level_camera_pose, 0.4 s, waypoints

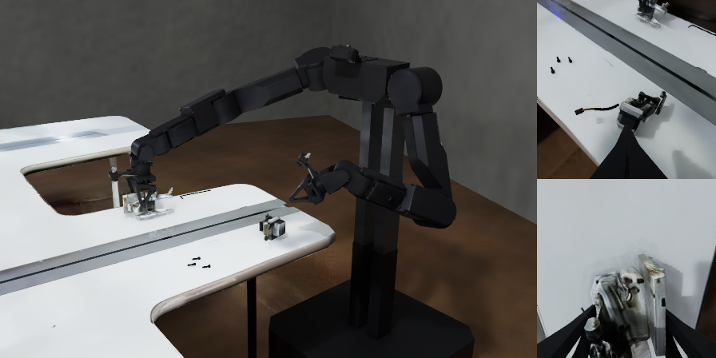R -419 726 1789, -11 99 -6, -52 0 85, 59. L 72 646 1601, -83 54 17, 20 0 98, 0. Base. Camera 783, 0 34 94, 100 0 0
R395681697489599494448500585059 L518662650417554517520500598000 B500500500

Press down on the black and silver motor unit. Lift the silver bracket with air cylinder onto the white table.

R395682697489599494448500585019 L519662650417554517520500598000
